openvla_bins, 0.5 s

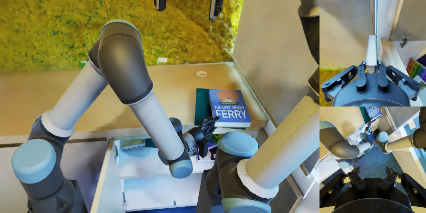R 43 -156 398, 0 79 61, 87 30 -39, 85. L 251 73 1090, 79 -43 43, 5 75 66, 34. Camera 1183, 0 -79 -61

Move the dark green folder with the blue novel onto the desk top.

128 128 128 128 128 128 255 128 141 140 118 124 134 1
